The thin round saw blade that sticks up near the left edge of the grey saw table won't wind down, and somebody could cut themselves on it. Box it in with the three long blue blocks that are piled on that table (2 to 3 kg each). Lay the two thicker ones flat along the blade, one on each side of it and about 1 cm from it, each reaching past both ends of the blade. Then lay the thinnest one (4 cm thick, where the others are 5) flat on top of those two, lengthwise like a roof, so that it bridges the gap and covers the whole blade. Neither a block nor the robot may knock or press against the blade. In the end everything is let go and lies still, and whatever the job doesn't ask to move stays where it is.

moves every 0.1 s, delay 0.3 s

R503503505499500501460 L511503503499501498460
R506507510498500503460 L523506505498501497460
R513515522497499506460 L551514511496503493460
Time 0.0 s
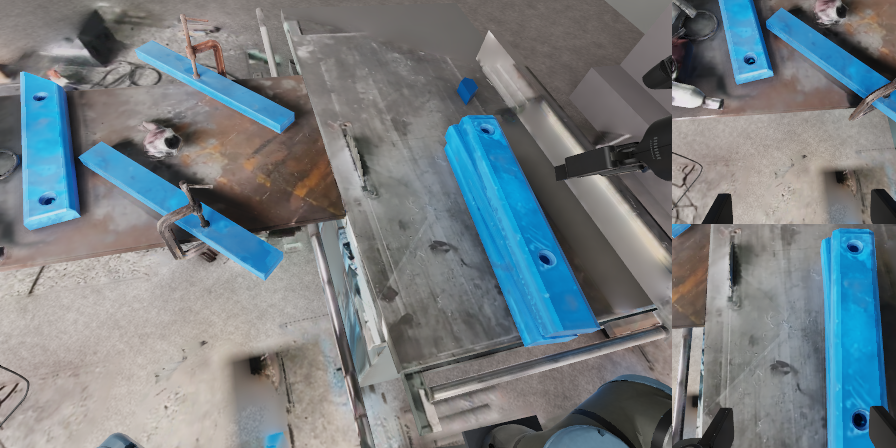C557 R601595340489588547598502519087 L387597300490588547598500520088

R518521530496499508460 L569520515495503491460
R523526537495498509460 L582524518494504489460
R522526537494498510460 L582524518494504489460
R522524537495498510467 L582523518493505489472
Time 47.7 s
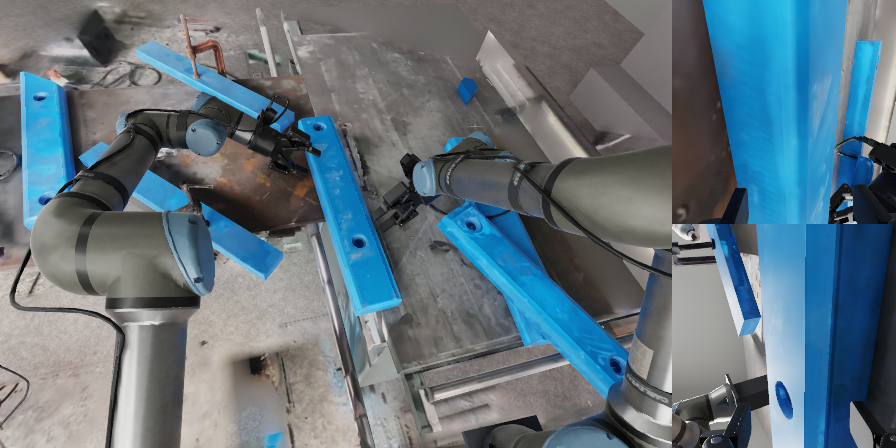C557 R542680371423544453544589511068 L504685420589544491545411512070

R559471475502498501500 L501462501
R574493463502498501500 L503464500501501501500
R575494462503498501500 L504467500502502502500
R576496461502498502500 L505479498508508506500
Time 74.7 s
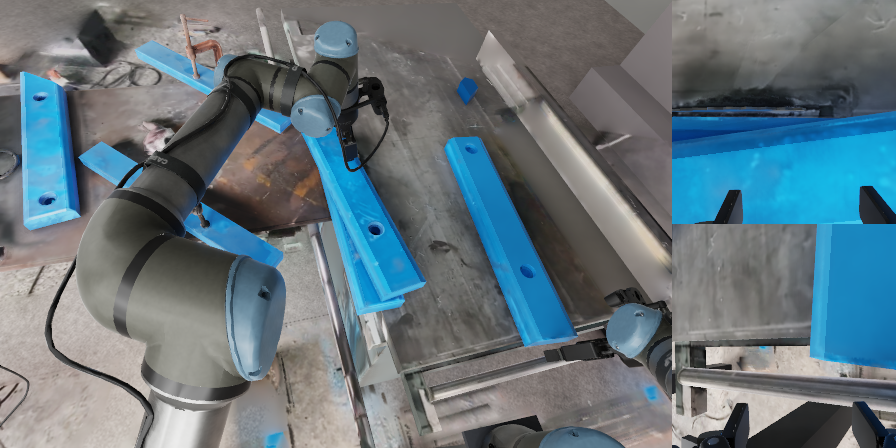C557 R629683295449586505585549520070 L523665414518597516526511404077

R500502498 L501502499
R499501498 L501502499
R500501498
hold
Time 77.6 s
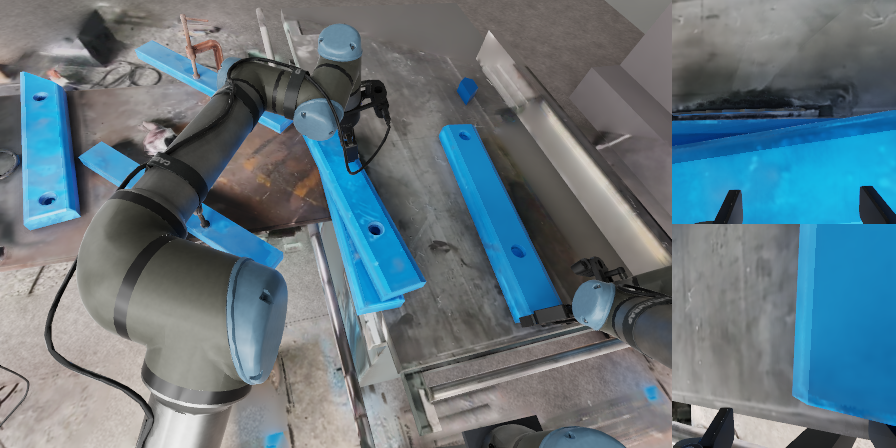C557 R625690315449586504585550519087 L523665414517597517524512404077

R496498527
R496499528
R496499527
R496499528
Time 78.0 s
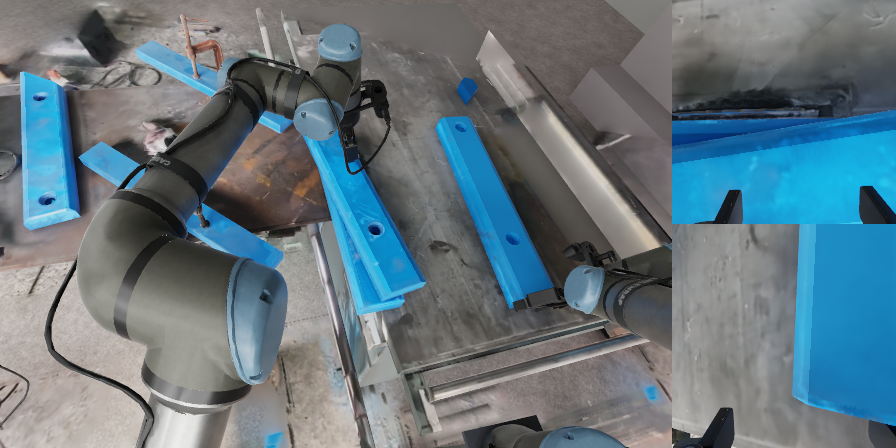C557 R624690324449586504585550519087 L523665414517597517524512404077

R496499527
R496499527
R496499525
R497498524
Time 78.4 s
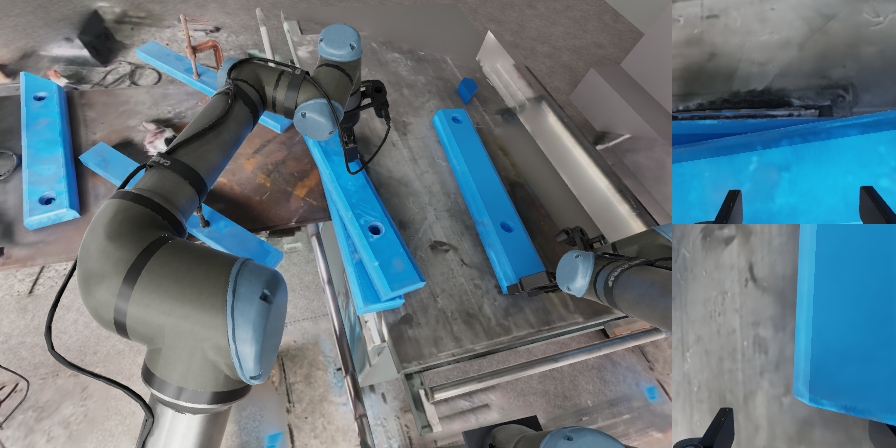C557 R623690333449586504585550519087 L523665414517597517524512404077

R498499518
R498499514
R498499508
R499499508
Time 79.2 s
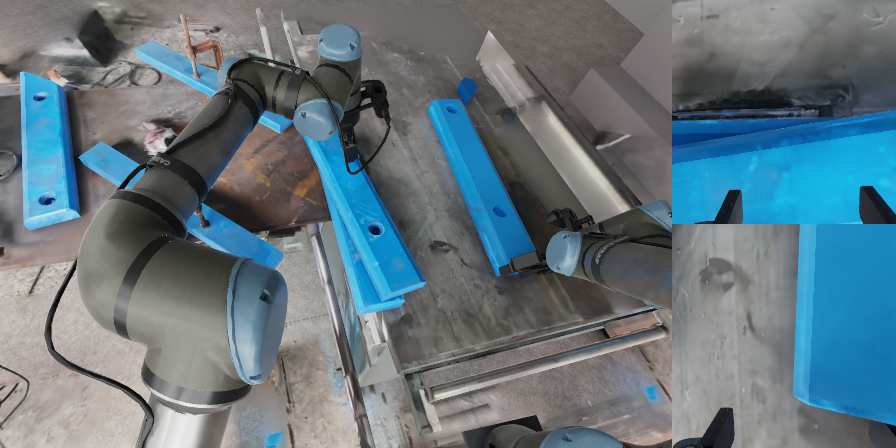C557 R621690344449586504585550519087 L523665414517597517524512404077

R528469546508479496500
R530487559511469495500
R531503570513462493500
R530503570513462493500
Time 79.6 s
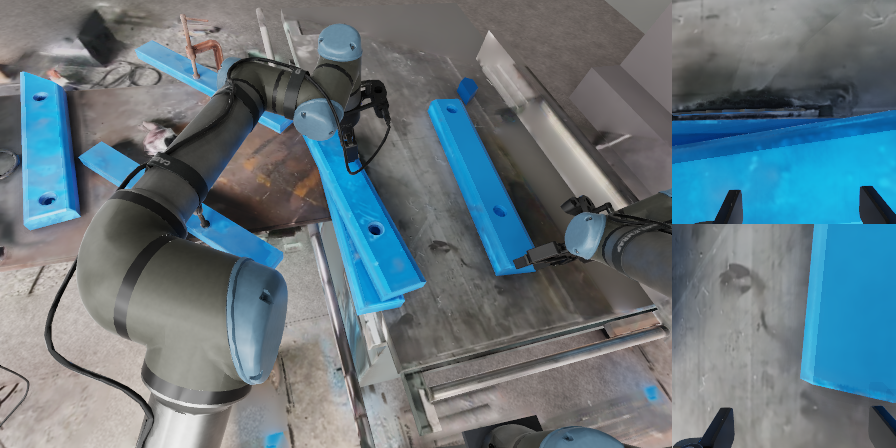C557 R626678346450586503584548527087 L523665414517597517524512404077

R529503571513462493500
R530503571513462494500
R522509572512463494500
R513516572512465494500
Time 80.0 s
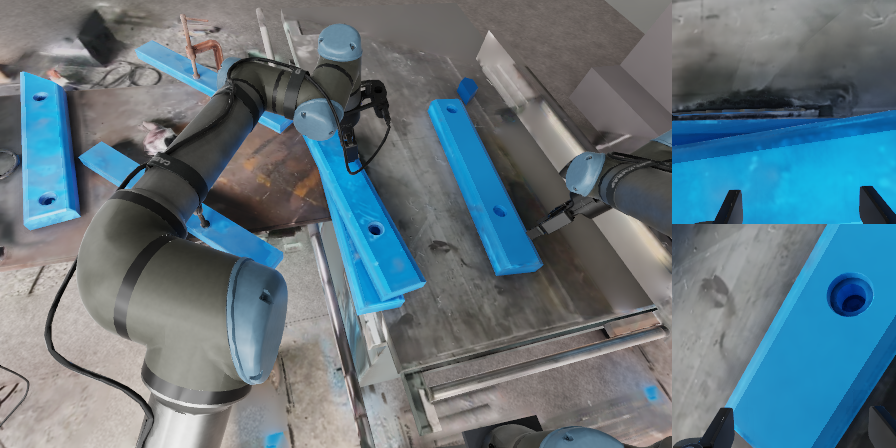C557 R637677370457590496566534567087 L523665414517597517524512404077

R505521573511466494500
R504522573511466494500
R503523573511466494500
R502524573512466494500
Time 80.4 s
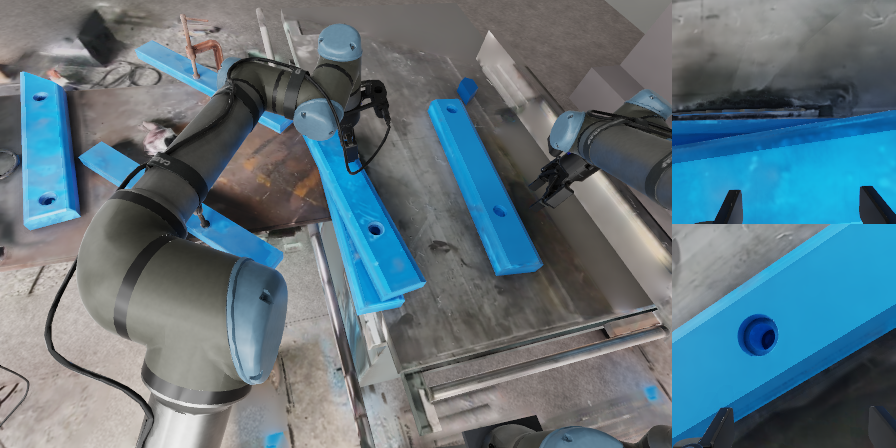C557 R645681396467594493530518594087 L523665414517597517524512404077

R502517554509475496500
R501511535506484497500
R500504512502494499500
R500502506
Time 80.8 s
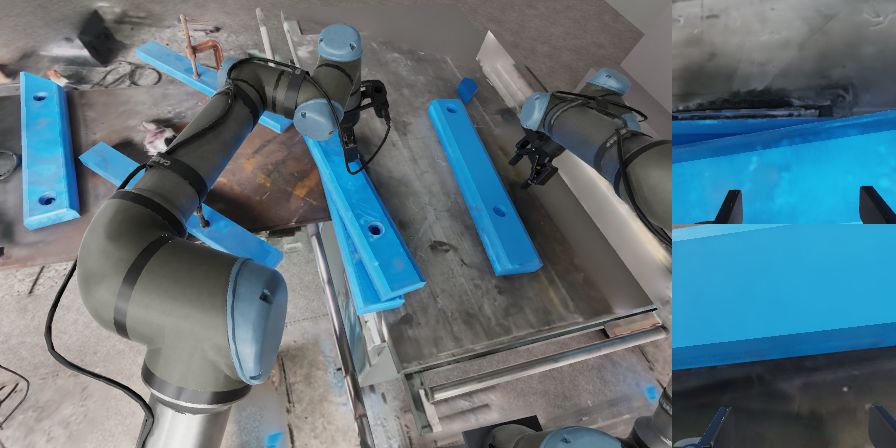C557 R646689421477597495490503599087 L523665414517597517524512404077

hold
hold
hold
hold
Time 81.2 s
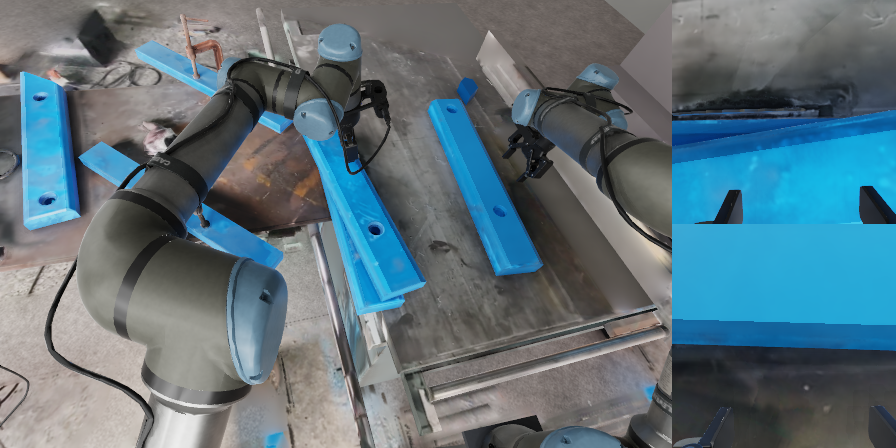C557 R646690427479598496480500598087 L523665414517597517524512404077

R497504502
R494508503500499500500
R489514505500497500500
R485518506500495500500
R486516504500496500500
R488510502
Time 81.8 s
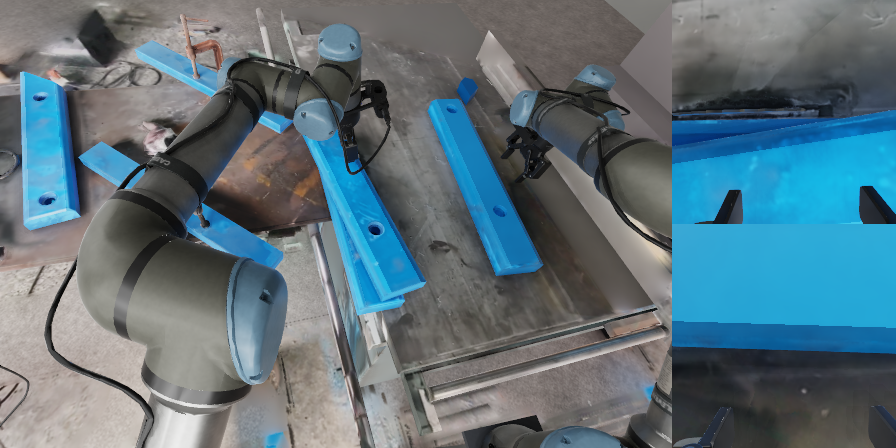C557 R645692428479598496480500598087 L523665414517597517524512404077

R491504499
R491502498
R491500498
R491498499
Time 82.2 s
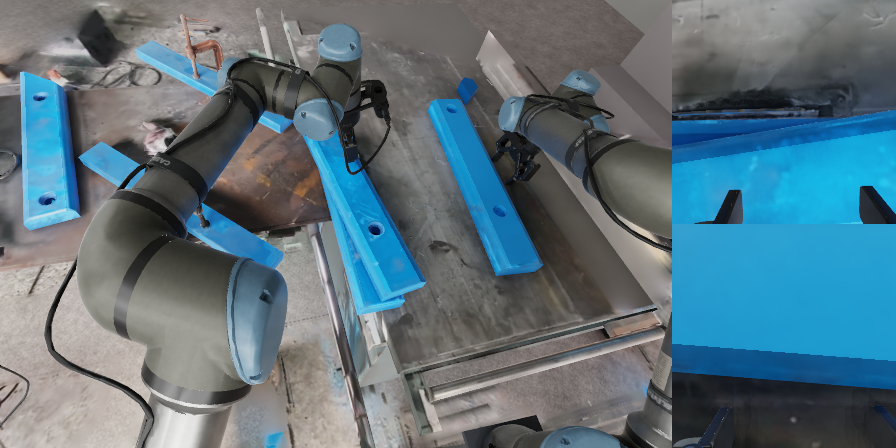C557 R641697429480598495476500597087 L523665414517597517524512404077

R491497499
R491498498
R488498498
R487498498
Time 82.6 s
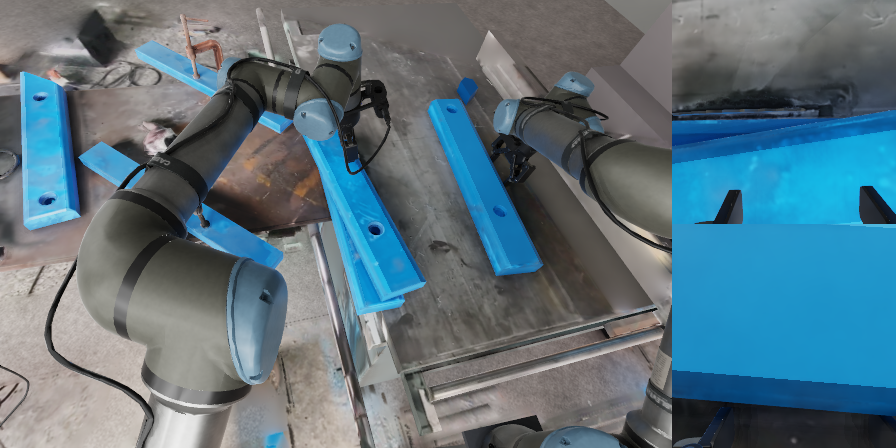C557 R638698428480598494476501597087 L523665414517597517524512404077

R485498497
R483498496
R480498495
R477497495
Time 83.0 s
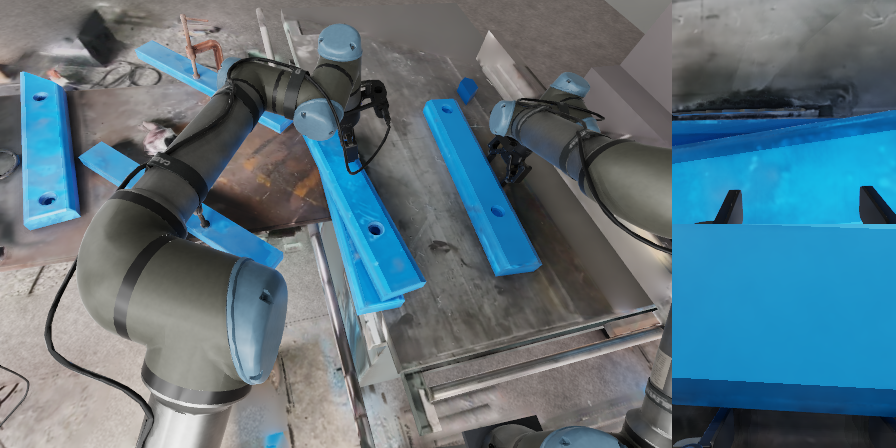C557 R635698428480598494476500597087 L523665414517597517524512404077

R473497494
R470498494
R468498493
R468498493
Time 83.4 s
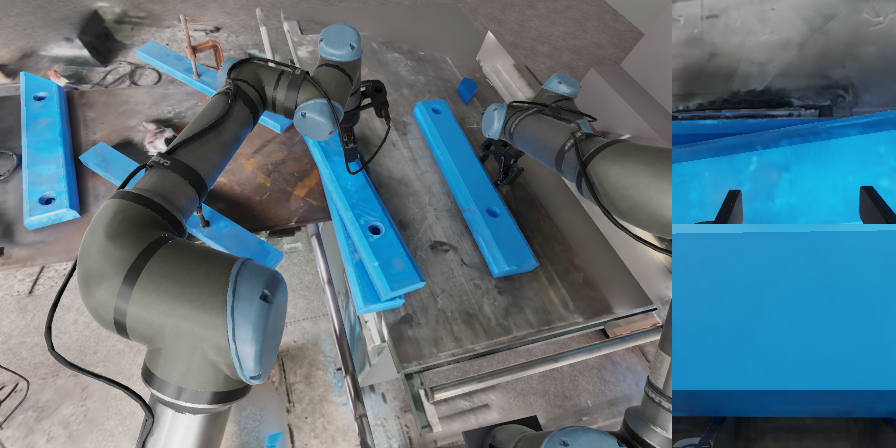C557 R628698426480598494476500597087 L523665414517597517524512404077

R468498492
R468498493
R468498493
R468498493
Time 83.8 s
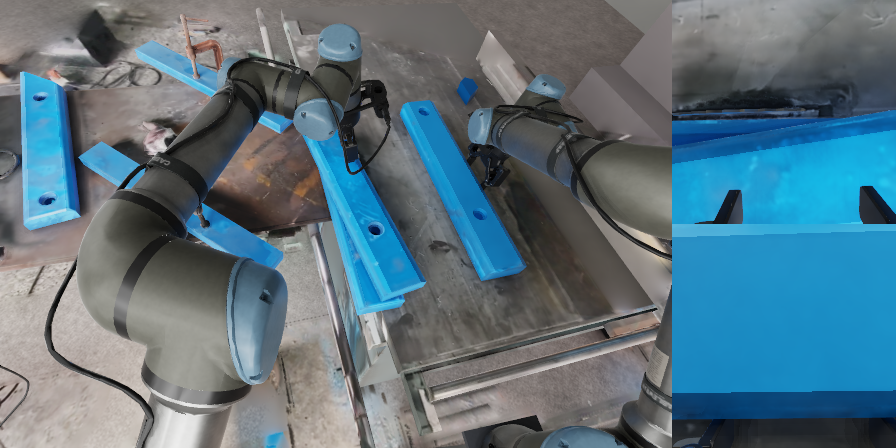C557 R618698423480598494476501597087 L523665414517597517524512404077

R468498492
R468498492
R468497493
R468497493
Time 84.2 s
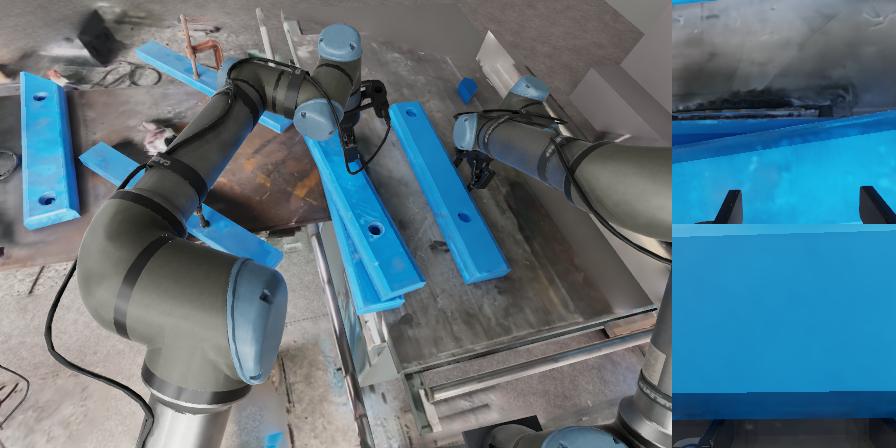C557 R607698421480598494476501597087 L523665414517597517524512404077

R468498493
R468498492
R468498492
R468498492
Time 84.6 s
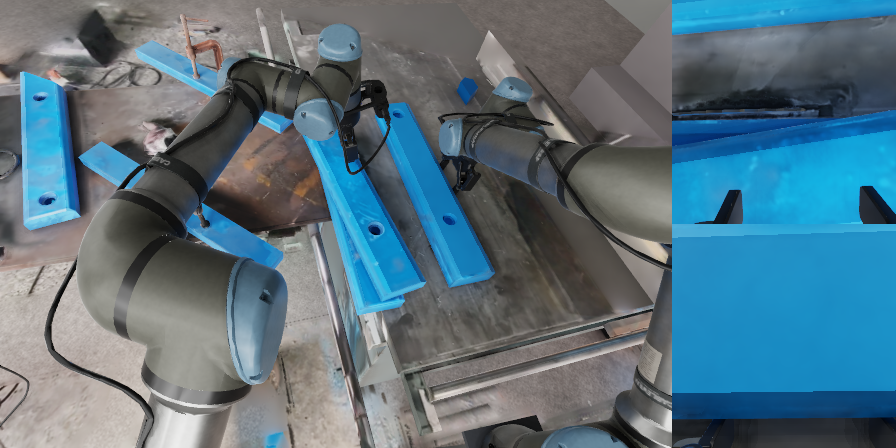C557 R597698418480598494476501597087 L523665414517597517524512404077

R468498493
R468498493
R473497494
R479498495
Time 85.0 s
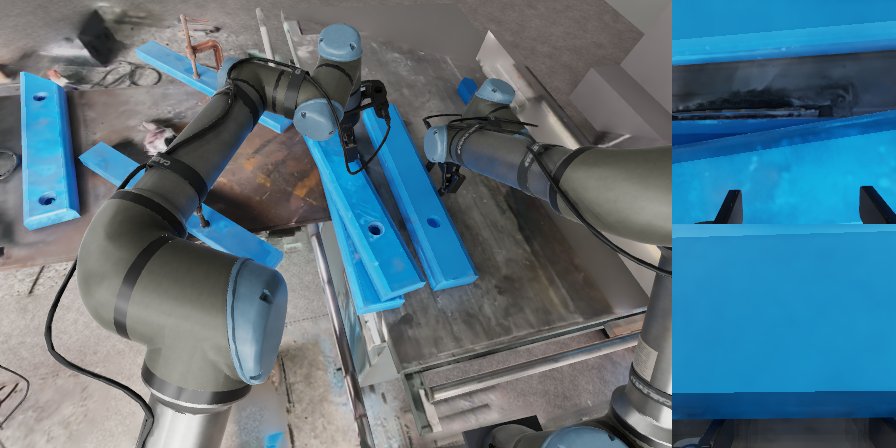C557 R587698415480598494476500597087 L523665414517597517524512404077

R488498497
R491498498
R494498499
R494498499
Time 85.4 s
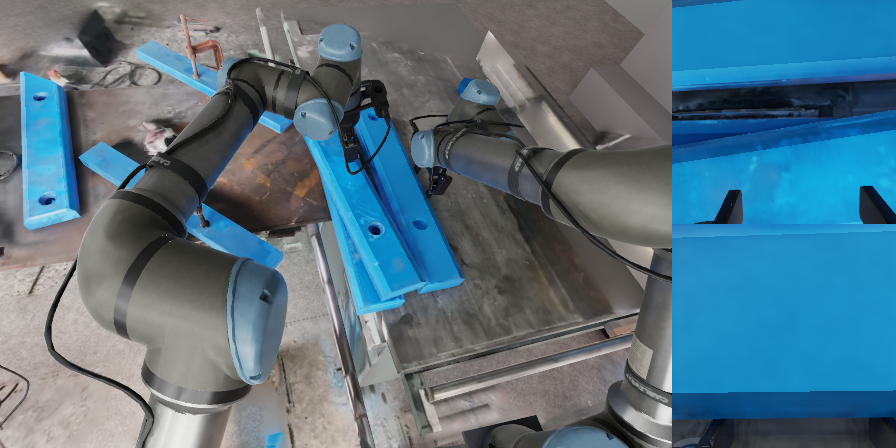C557 R578698413480598494476501597087 L523665414517597517524512404077

R496498499
R497498500
R498498500
R498498500
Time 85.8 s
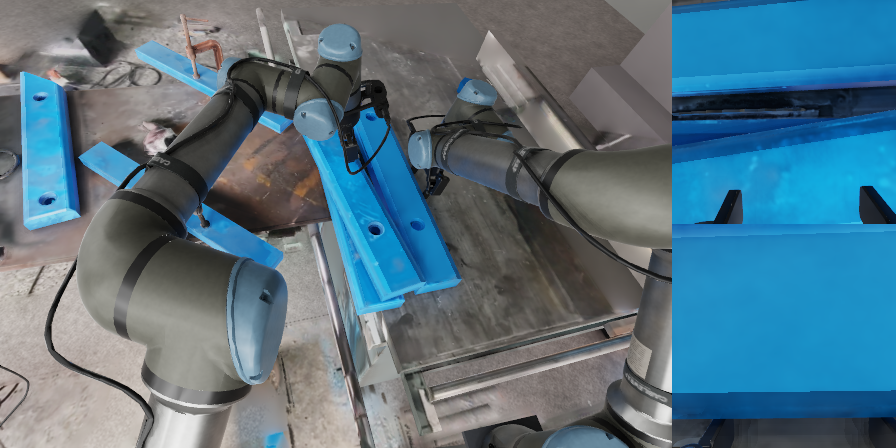C557 R576698413480598495476500597087 L523665414517597517524512404077

R498498500
R498498500
R498498500
R498498500
R497498500
R495498499
R493498499
R492498498
R493498498
R493498498
R494498499
R494499499
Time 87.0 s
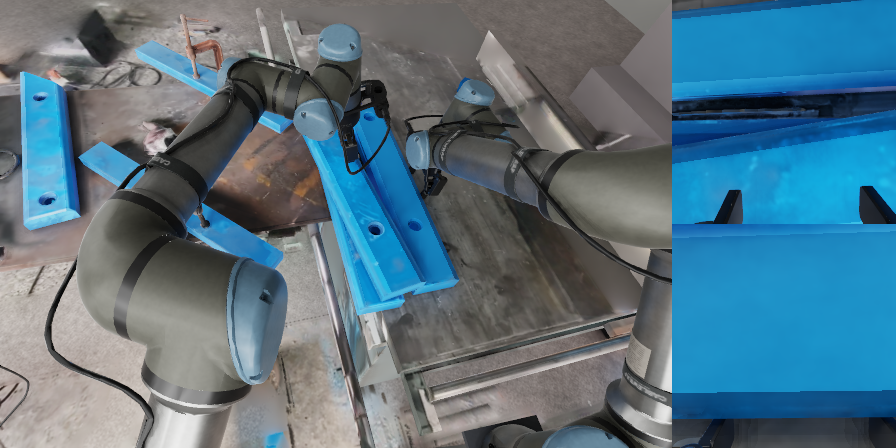C557 R574698412480598494476500597087 L523665414517597517524512404077

R496498500
R497498500
R498498500
R498498500
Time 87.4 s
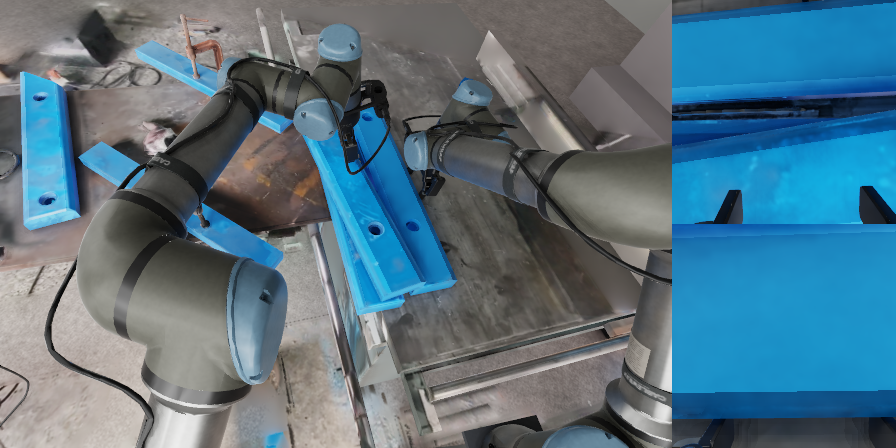C557 R573698412480598495476500597087 L523665414517597517524512404077

R498498500
R498498500
R498498500
R498498500
R504494501 L496501494499499499511
R510490503 L491502487498498499511
R518471505 L480503471495495498510
R521456507 L472504460494493498500
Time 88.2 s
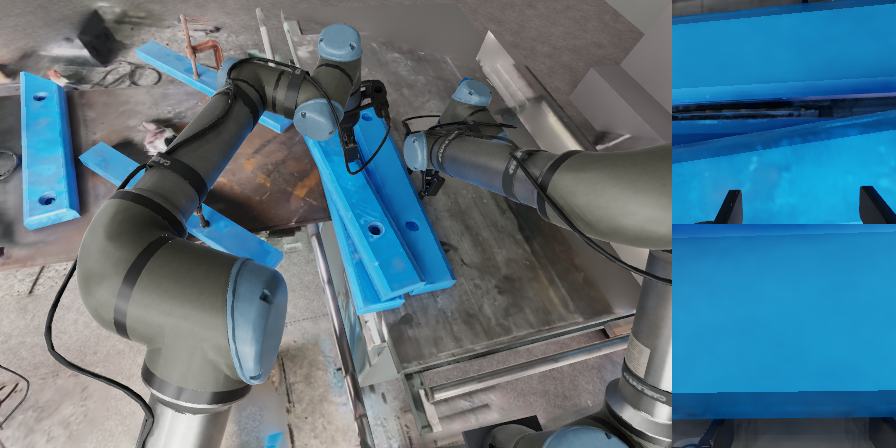C557 R573698412480598495476500597087 L523665414517597517524512404077

R518447517500500504500 L468506452493492497500
R514451526499500508500 L469507454493492497500
R510456538497500513500 L478522468495494498500
R508462541496500515500 L486537482497496499500
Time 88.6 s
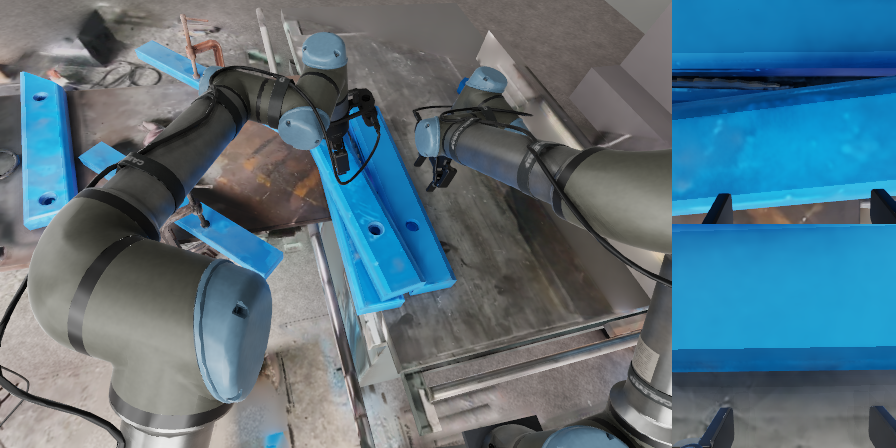C557 R579687414479598494476501597087 L516667403518598511530506405088

R506468541496500515500 L500545497
R505472535497500513500 L506544502
R504481523498500509500 L509531504
R503488515499500505500 L507520502
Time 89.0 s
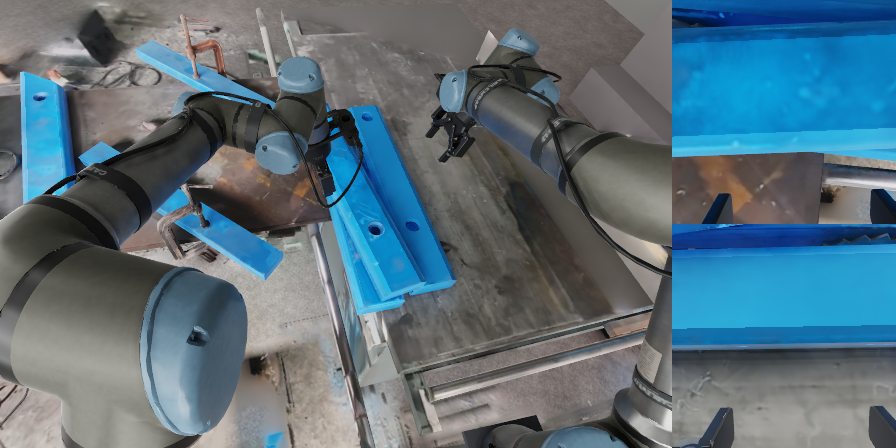C557 R583672427465593491476500597087 L509675392520598508536500407088

R501496505 L503508501
R500498503 L501506501
L500503501
L500503500
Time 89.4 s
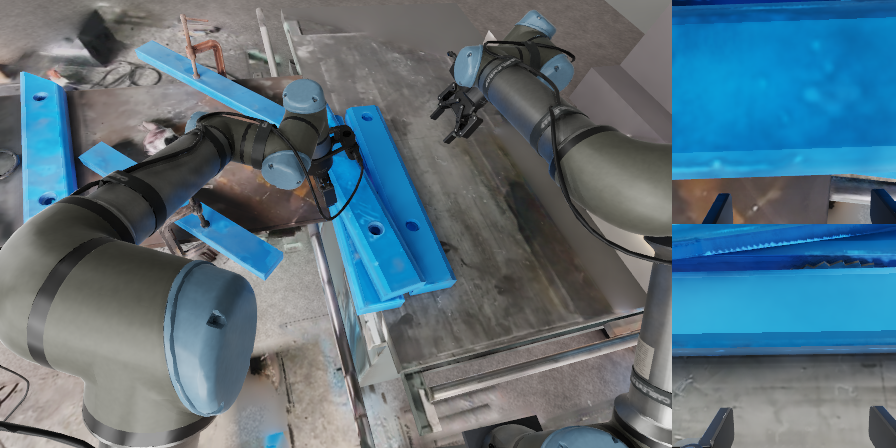C557 R584665435455589489476500597087 L511685393520598507537500407088

L500503500
L500503500
L500502500
hold
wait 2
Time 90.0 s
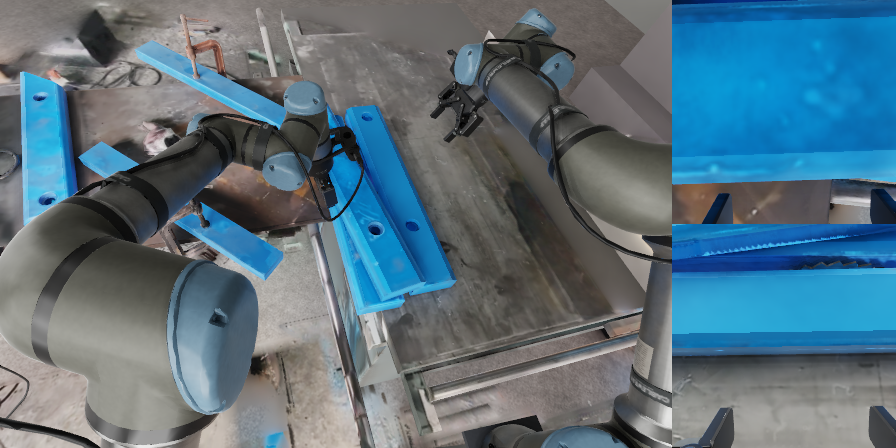C557 R584665435455589489476500597087 L511685393520598507537499407088

L503501501
L506502502
L508501503
L508501502
L507500502
L508500502
L509500502
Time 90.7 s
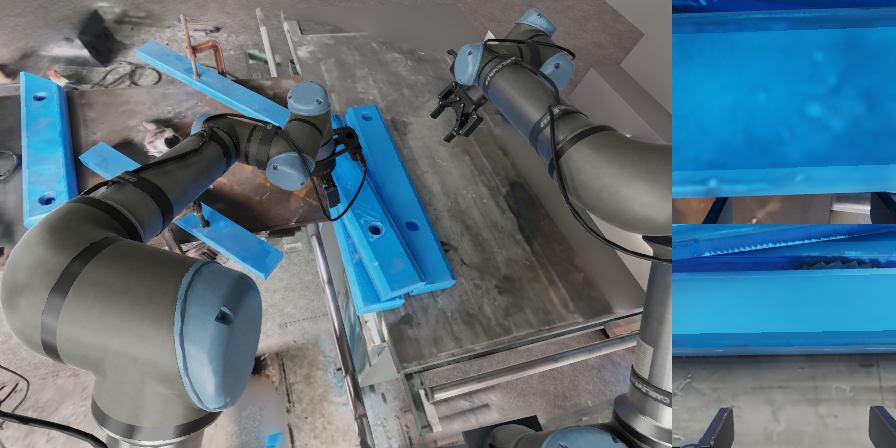C557 R584665435455589489476500597087 L513686394520598507537499407088

L510500503
L510500503
L510500503
L509500502
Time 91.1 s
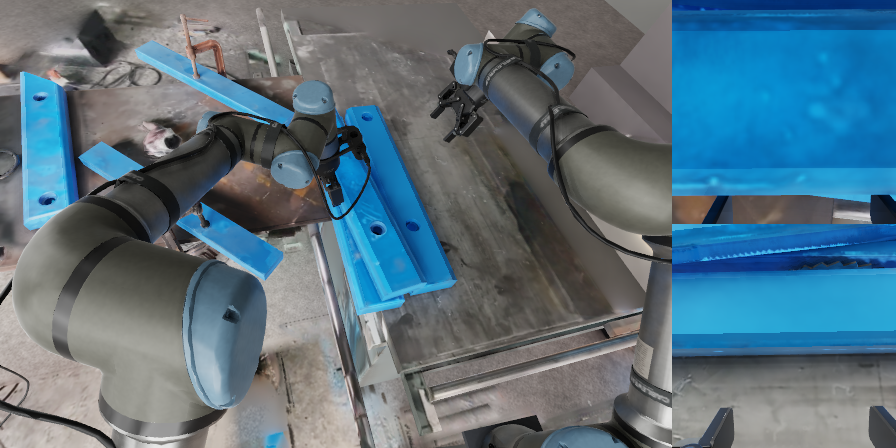C557 R584665435455589489476500597087 L515686395519598507537499407088

L510499502
L510499502500502500500
L511499503500504500500
L510500503500505500500
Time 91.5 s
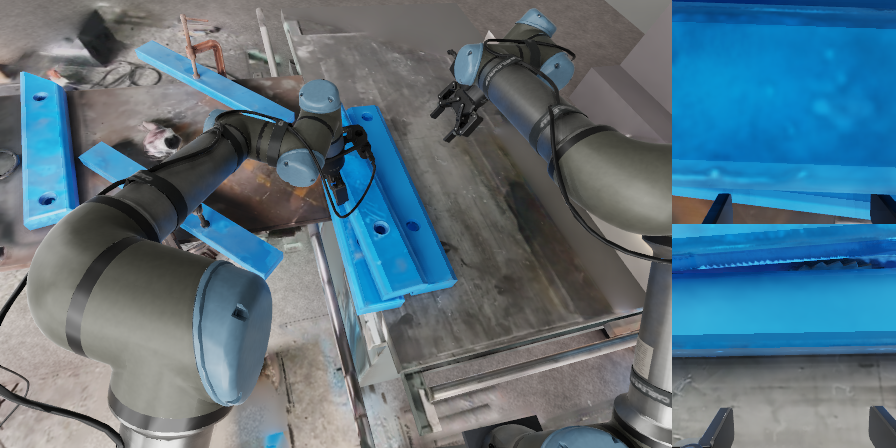C557 R584665435455589489476500597087 L518686396519598507537499407088

L510500503500504500500
L508500502
L508500502500502500500
L507500501500503500500
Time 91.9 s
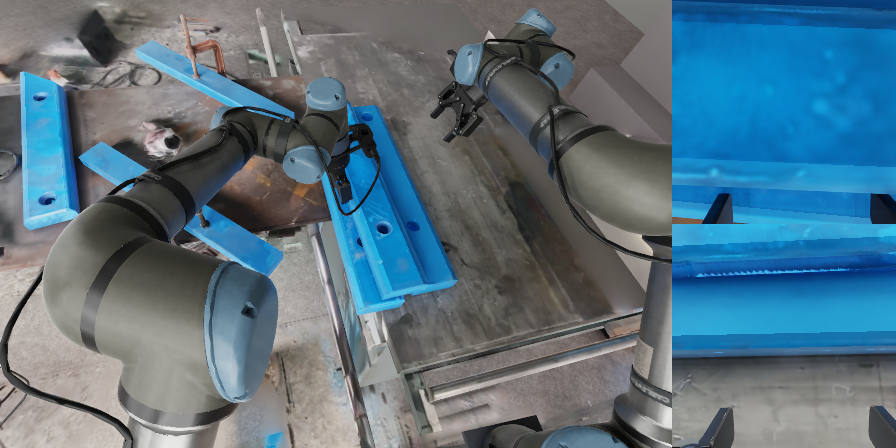C557 R584665435455589489476500597087 L521686397519598506533500406088

L507500502500503500500
L506500501500503500500
L507500502
L507500501500502499500
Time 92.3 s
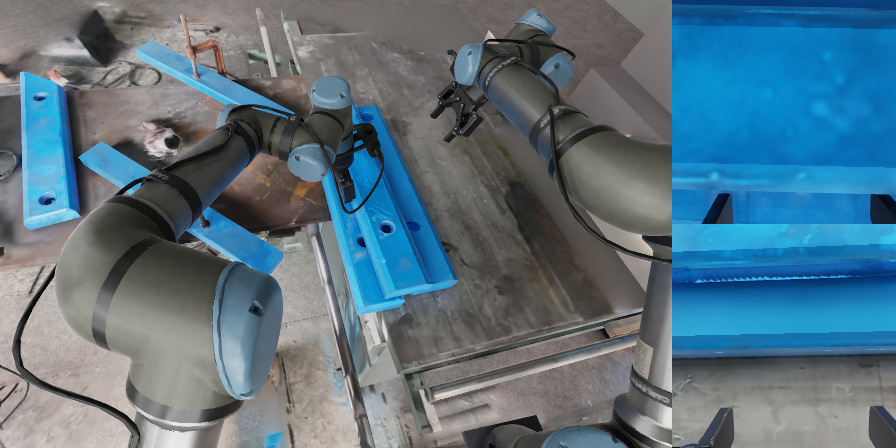C557 R584665435455589489476500597087 L523686398519598506531500405088

L506500502
L505500501500502499500
L504500501
L504500501500502500500
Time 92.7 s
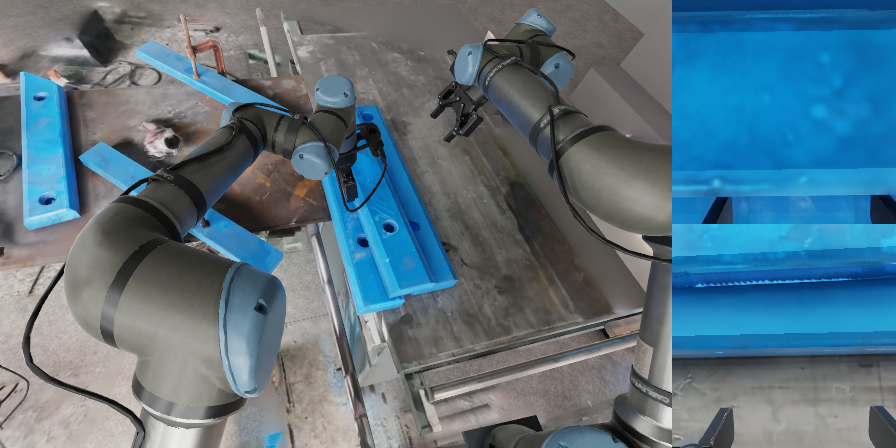C557 R584665435455589489476500597087 L525686399520598506528500404088

L505500501
L505500501500502500500
L504500500
L503500500
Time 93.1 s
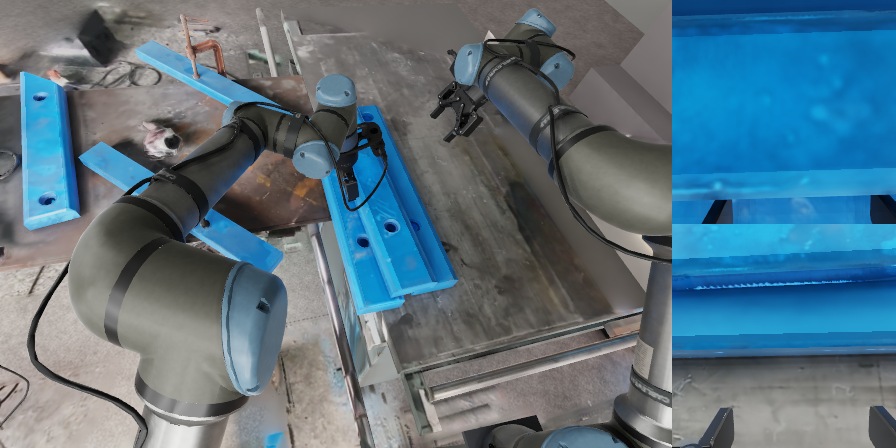C557 R584665435455589489476500597087 L526686400520598505527500404088

L503500500500501500500
L504500500
L504500500500502500500
L504501500
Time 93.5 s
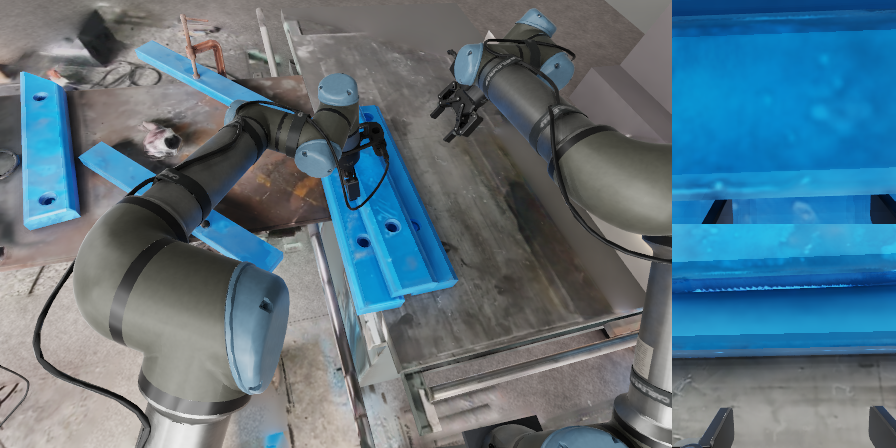C557 R584665435455589489476500597087 L527686400520598505526500403088

L503501500
L504501500500502500500
L504500500
L504500500
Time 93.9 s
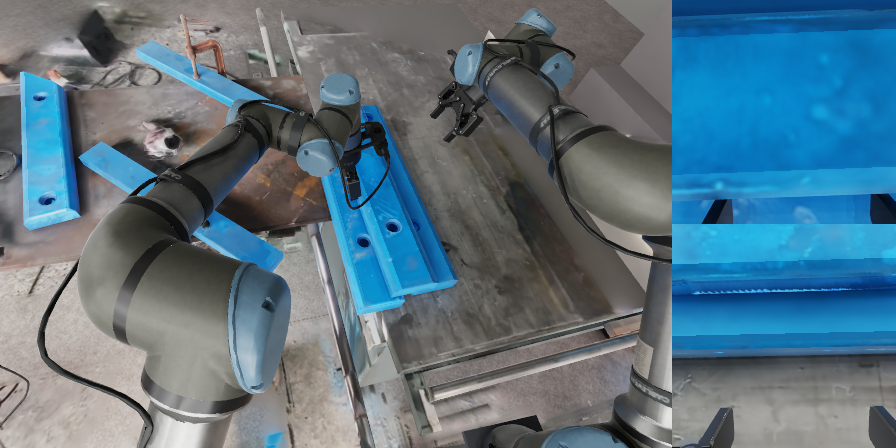C557 R584665435455589489476500597087 L528686400520598505524500403088

L502500500
hold
hold
hold
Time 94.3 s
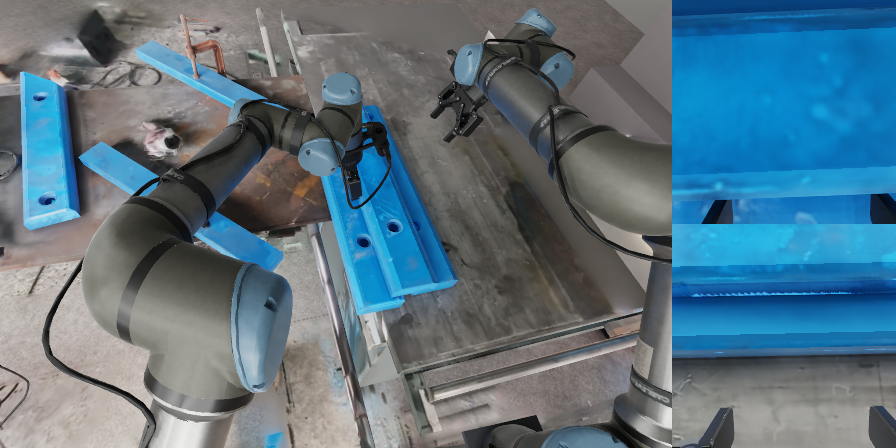C557 R584665435455589489476500597087 L528686401520598505523500403088

L496496498
L490492497
L482475495
L478459496
L480448495
L483447496
L486445497
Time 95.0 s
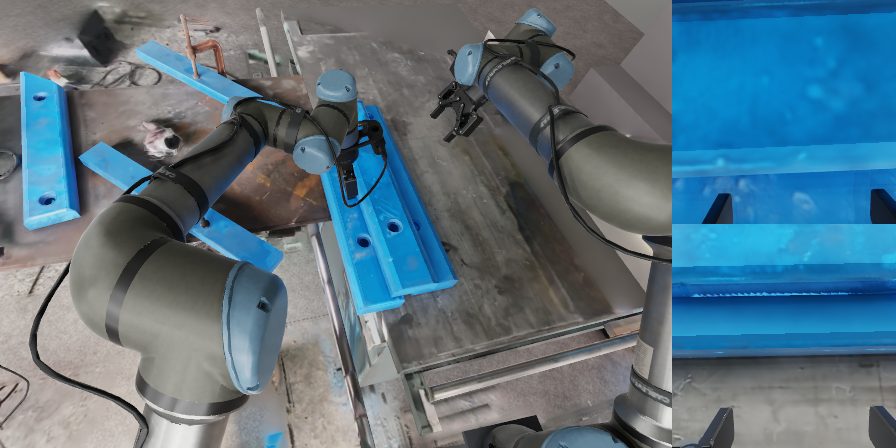C557 R584665435455589489476500597087 L525682400520598504523500403088

L487443498
L491457499
L494472499
L497488499
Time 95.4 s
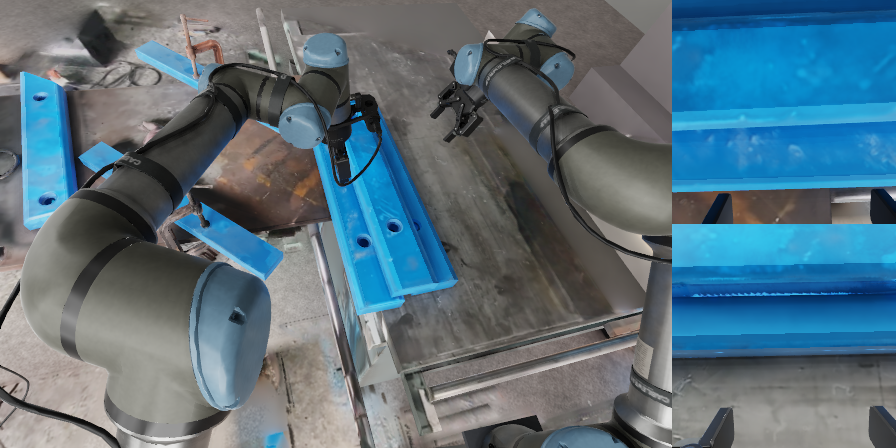C557 R584665435455589489476500597087 L519664398520598504523499403088

L498492500
L499495500
L499496500
L499497500
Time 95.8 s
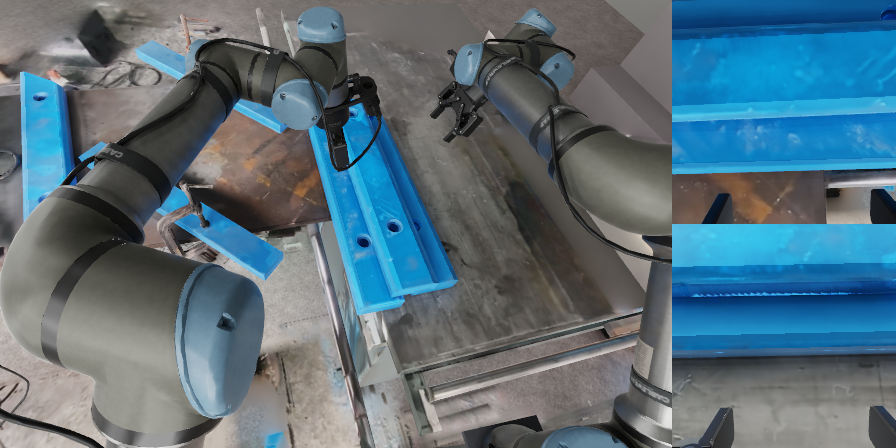C557 R584665435455589489476500597087 L517656398520598504523500403088

L499497500
L499498500
hold
hold
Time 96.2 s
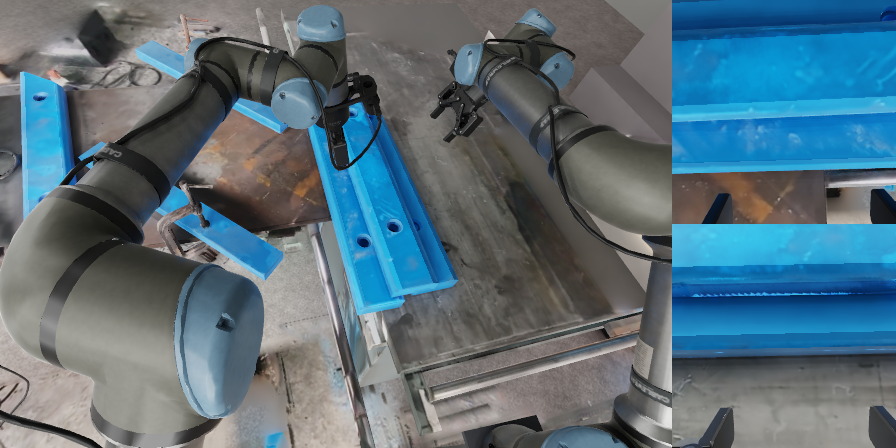C557 R584665435455589489476500597087 L517655398520598504523500403088

hold
hold
hold
hold
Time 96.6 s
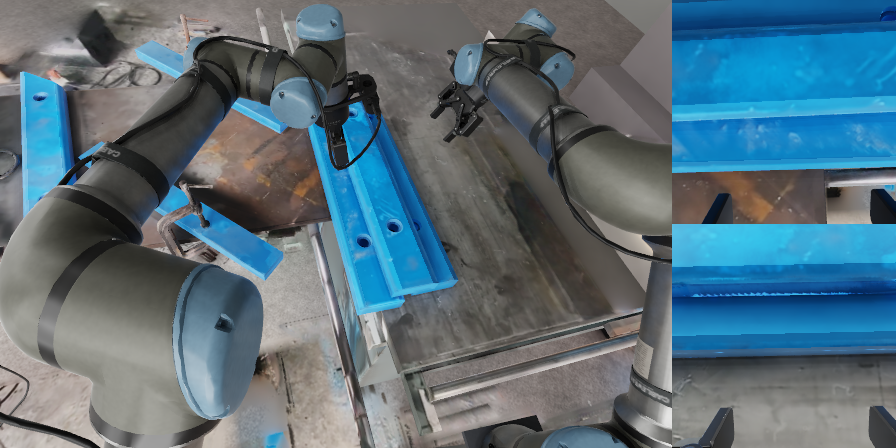C557 R584665435455589489476500597087 L517655398520598505523500403088

hold
hold
hold
hold
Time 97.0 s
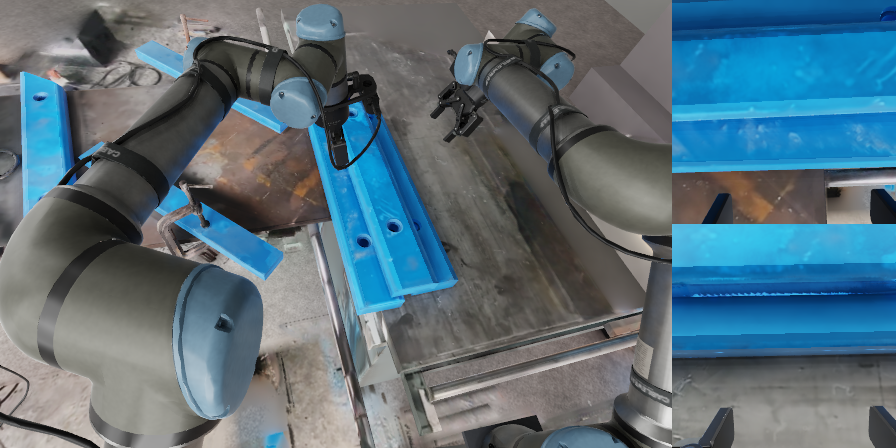C557 R584665435455589489476500597087 L517655398520598505523500403088

hold
hold
hold
hold
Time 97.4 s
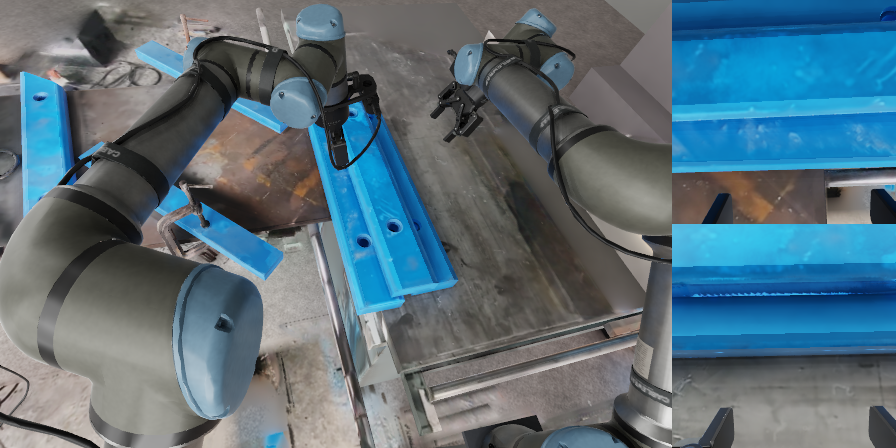C557 R584665435455589489476500597087 L517655398520598505523500403088

done
